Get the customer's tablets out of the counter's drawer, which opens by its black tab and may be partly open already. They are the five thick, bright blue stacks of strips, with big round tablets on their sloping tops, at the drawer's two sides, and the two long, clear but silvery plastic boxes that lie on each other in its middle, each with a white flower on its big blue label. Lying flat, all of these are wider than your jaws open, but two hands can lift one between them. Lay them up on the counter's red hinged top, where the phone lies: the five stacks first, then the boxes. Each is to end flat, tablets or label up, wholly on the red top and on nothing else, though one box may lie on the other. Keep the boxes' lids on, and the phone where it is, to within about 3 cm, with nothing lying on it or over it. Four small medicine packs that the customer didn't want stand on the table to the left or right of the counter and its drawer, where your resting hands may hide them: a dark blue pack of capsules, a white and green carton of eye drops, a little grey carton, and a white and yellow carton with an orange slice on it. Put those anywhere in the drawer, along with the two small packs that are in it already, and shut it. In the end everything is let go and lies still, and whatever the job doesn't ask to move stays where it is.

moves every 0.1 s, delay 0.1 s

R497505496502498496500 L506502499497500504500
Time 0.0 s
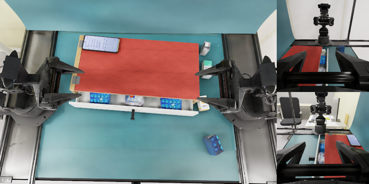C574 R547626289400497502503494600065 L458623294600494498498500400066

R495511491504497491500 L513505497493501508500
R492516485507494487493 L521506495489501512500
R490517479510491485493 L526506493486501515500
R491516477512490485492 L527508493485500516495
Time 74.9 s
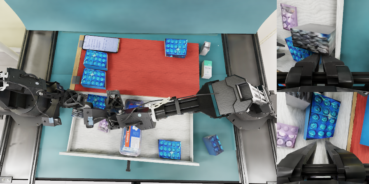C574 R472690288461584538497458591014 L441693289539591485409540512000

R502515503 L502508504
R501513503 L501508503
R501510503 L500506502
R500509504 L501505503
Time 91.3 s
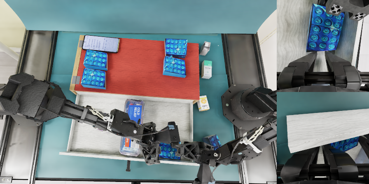C574 R549695248463592508407463501000 L521693247542587476503472404017

L498511500
L498511501
L498509501
L499505501
L500502501
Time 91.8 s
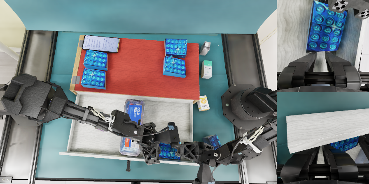C574 R549695248463592508407462501000 L521696247541588477504473404017

hold
hold
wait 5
R497500501 L502500500
R495500501 L504500500
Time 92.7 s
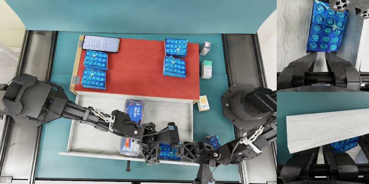C574 R549695248463592508407462502000 L521696247541588477504473404017

R491500501 L508500500
R488500500 L510500500
R487499500 L508498502
R488497502 L507496503
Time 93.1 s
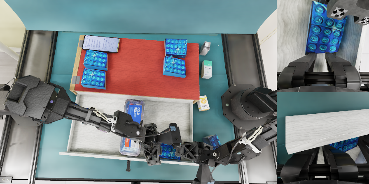C574 R549695248463593507407463501000 L522696246539589477504473404017

R488493505500501502500 L505491505500500497500
R488490507500501503500 L502488508500500496500
R488478508499501507500 L503475509500500492500
R491467508499501511500 L504463510500499488500
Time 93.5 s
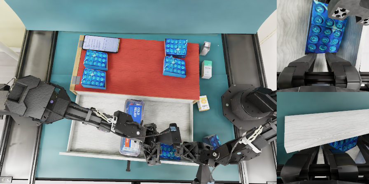C574 R548694248462592507407462501000 L521696246539589477504473404017

R495465507500501511500 L507455508500499486500
R498467504501500510500 L508454506500499486500
R497479503501500506500 L506467504500500490500
R496489501501499504500 L505479503500500494500
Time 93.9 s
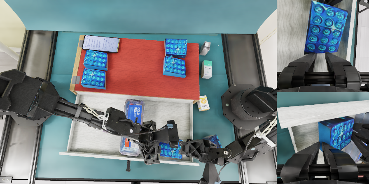C574 R548683250452588507412452503000 L522686248549584477501473404017

R496496502 L504486504500500496500
R496497502 L504487504499499496500
R496497501 L504488504499499497500
R496498501 L504488503500500497500
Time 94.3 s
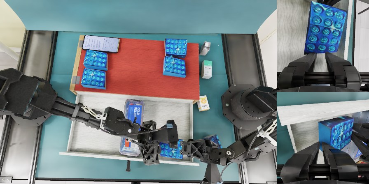C574 R548682250451587507413451502000 L522685248550583477500473404017

R496498501 L504489504500500497500
R497498501 L504492504
R497498501 L504492503
R497499501 L504492503
R497499500 L504493503
R497499501 L504492503
R497499501 L504493503
R497499500 L504493503
R497499501 L504493503
R497499501 L504492503
R497499501 L504492503
R497499501 L504493503
R498492509 L504486511
R498484517 L505478520
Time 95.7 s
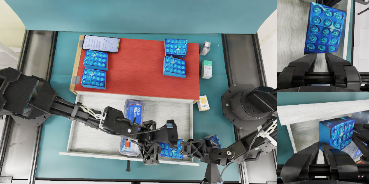C574 R548682250451587507413450502000 L522684248551583477500473404017

R498475531 L507470535
R499470541 L508466544499498498500
R499471543499502501500 L508468546499498498500
R499475541499502502500 L508470544499498497500
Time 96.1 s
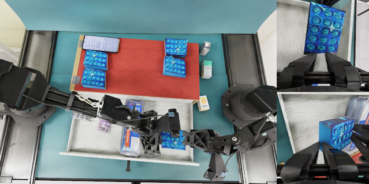C574 R549673260450586507413450500000 L523675258551583476499473404017

R499480535 L509474537499498497500
R499486536 L509479538499499497500
R499490538 L509484540
R498492536 L509486539
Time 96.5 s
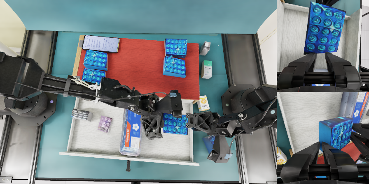C574 R550667273449586507414449501000 L524669271552582477499473404017

R498495536 L509489538499499497500
R498497537499501502500 L510490538499499497500
R497499534499501503500 L510492537499499497500
R497500535498501502500 L510494537499499497500
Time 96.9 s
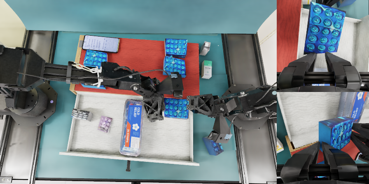C574 R551665288449586508414449501000 L525667285552582477499474404017

R497500535 L511496538
R496500534498501502500 L511498536
R496499534498501503500 L511497536
R496500534498500503500 L511498535
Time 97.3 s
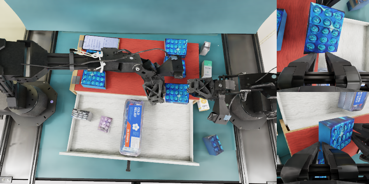C574 R552665302449585509414448500000 L527666299553582478499474403017

R495499526497501502500 L510498528
R495505517497501500500 L508505519499500500500
R494510509497500498500 L506511510499500502500
R493514503497500495500 L504516503498500505500
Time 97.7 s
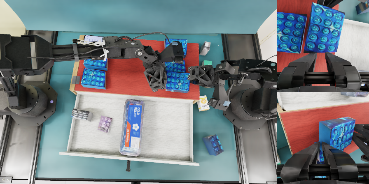C574 R554666312449585509414449501000 L528667310553582478500474403017

R493515499498500494500 L504517500498500507500
R493514497499499493500 L503515497498500508500
R494512495498499492500 L502513495499501508500
R494509494498498493500 L501510495499501507500
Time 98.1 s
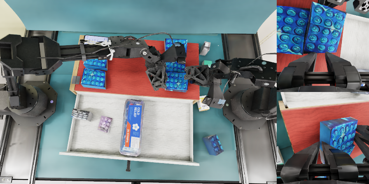C574 R554671314456589509410456503000 L528672312546586478503474403017

R495506494499498494500 L501509494499500506500
R498503494499498497500 L498507493499500504500
R500501494 L495506493
R501500495 L494503493
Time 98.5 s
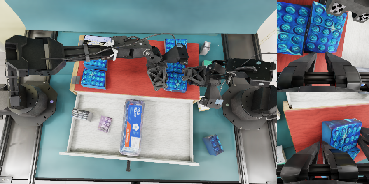C574 R555672314462592509408461502000 L527673312542588479504475403017

R502500495 L493501494
R504495495 L492494493
R506490495 L491486494
R504478496497502499500 L491475495
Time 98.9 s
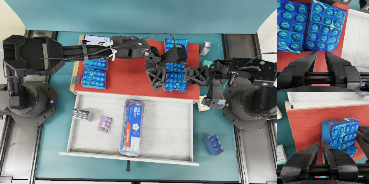C574 R556670313461592509408461501000 L526672312542588479504475403017

R501469497496504500500 L493467495
R495469494493510502500 L493468492501502500506
R491475491490515502500 L492471489502502498506
R484483484489517503500 L487480484503502498507
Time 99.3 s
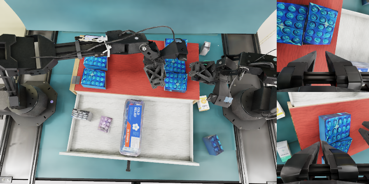C574 R558661312461592508409460512000 L524663312542588479504475403020

R479490477489516503500 L481489476503503499505
R474495472489516503500 L477497473503503499507
R473498471489516503500 L475501471502503499505
R472499471489516503500 L474503472502502499507
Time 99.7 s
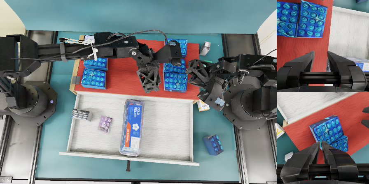C574 R552657306459591506417460539000 L518657306545588482501480402029

R471500471489515503500 L473505472503502500505
R471500470489516503500 L473505472503502500507
R472500469489516503500 L473506472503503500505
R472500469489516504500 L473507472503503500507
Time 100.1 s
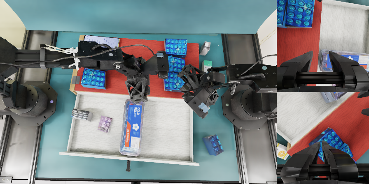C574 R544658297457590504431464562000 L510656298547587485498484401037

R472500469490516504500 L473508473503502500505
R472501470490516503500 L472510473503502500507
R472502469490515503500 L473512474503502500505
R473504469490516504500 L473514475503502500507
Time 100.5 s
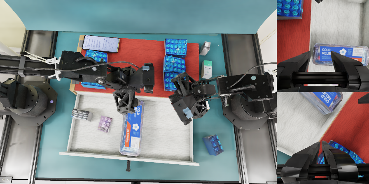C574 R536659288454589504449470581000 L501656289550586488496489401045

R473506469489516504500 L474516475504502500505
R474508470490515504500 L474520476504503501507
R474508471490516504500 L474522476504503501506
R475510470490516504500 L474524477504503501508
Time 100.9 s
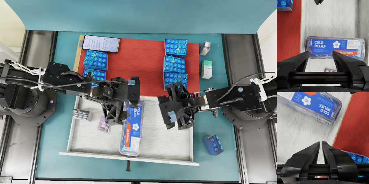C574 R528661279451587505472479594000 L493658281553584491494493400053

R477511471490514504500 L477524479504502501505
R483508478493508503500 L482520484503502502500
R485505481494507503500 L484519487503502502505
R486505482495507502500 L485519490503502503505
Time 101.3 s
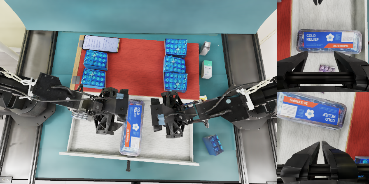C574 R521665272449586505490488599000 L487662275555583493492496400060

R487505482495506502500 L486520489503502503500
R489504483496504502500 L487519490503502503500
R490503485497504502500 L489517492502501503500
R491502485497503502500 L490516493502501503500
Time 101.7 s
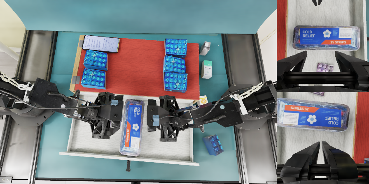C574 R517667269448585506502494600000 L484664272556582494491499400063

R491501485497502502500 L489516494502501503500
R491502486497502501500 L489516493502501503500
R491502486496503502500 L490515493502501503500
R494501488497501501500 L492515496502501504500
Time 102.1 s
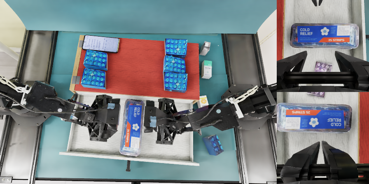C574 R516669267448585507506496600000 L482665270557582494490499400063

R496499490 L494513497502501504500
R496498491 L494513499501500504500
R497498491 L494513499501500504500
R497499492 L494513499501500504500
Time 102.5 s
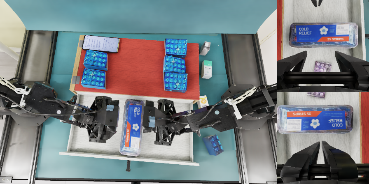C574 R515669266448585506508497600000 L482666270557582494490500401063

R497498492 L495513499501500504500
R498499493 L496511499501500503500
R499500495 L496509499
R499499498 L498505500
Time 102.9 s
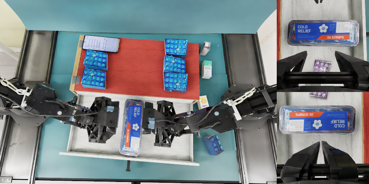C574 R514669265447585505507498600000 L481668270555583495490500400063

L499503500
L500502501
hold
hold
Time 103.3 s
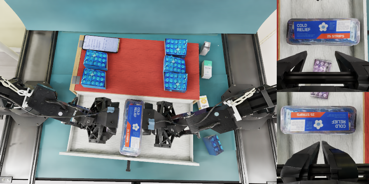C574 R514668264447585505507498600000 L480669270555584495490501401063

hold
R499513500501501500500 L499513501500501500500
R498525499500502500500 L498525501
R499524499 L498522502500502500500
R502524499 L500520501
R504525501 L501519501
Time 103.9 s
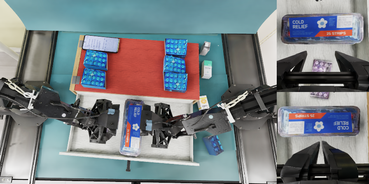C574 R512674264446584505508499600000 L480675269554584494488501401063

R505525501 L501520502
R505521500 L501516502
R504518500 L502513501
R503515500 L502511501
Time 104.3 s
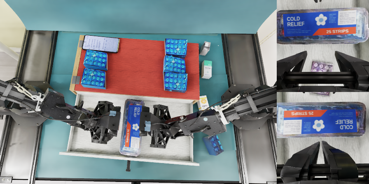C574 R512680264446584506508499600000 L480682269554584494487501401063

R503514501 L502509501
R503513501 L503508501
R504510501 L502506501
R503510501 L503505500
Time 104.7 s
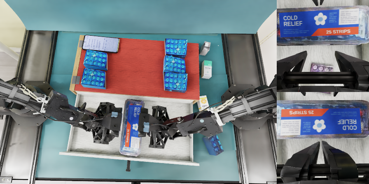C574 R511683263446584505508498600000 L481685269554584494487501401063

R502511501 L503506501
R503508501 L503503501
R503504501 L502501501
R503503501 L502499501
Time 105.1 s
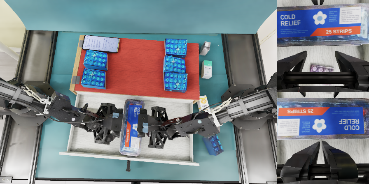C574 R511686263447584506507498600000 L481687268554584494487501401063

R503502501 L502499501
R503502501 L502498501
R503502501 L502498501
R503502501 L502498501
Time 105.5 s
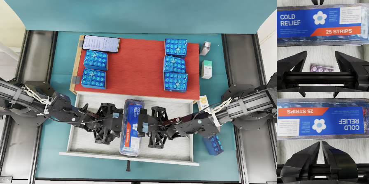C574 R510686263447584506508498600000 L481687268554584494487501401063

R503502501 L502498501
R502501500 L501498501
L501498500
hold
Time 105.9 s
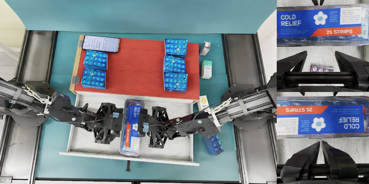C574 R511686263447585506508498600000 L481687269554584494487501401063

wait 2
R494500501 L507498499
R487500502 L514499499
R484499502 L515500499
R483498503 L511503500
R486496504 L507502500
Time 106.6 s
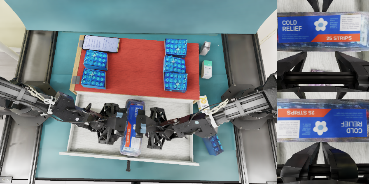C574 R510687263449586506508498600000 L485687268554584494488500401063

R486492505 L507498500
R487474507500500504500 L507480502
R488458509500500504500 L506464503
R488451508500501504500 L505457503
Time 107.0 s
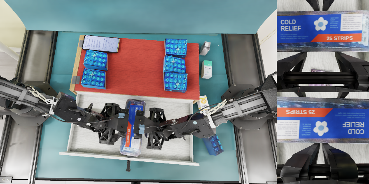C574 R510686263451587506507497600000 L485685268552585494487501401063

R488453507499502505500 L505460501499499497500
R488467505499502505500 L505474500
R488477505499501504500 L505485500
R488483505499500504500 L505491500
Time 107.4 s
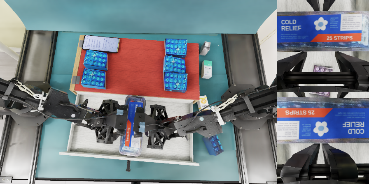C574 R510677263451587506508497600000 L485676269553585495488501401063

R488484504499500505500 L505492500
R488485504499501505500 L505494500
R488485504499501505500 L505494500
R488487505500500505500 L505495500
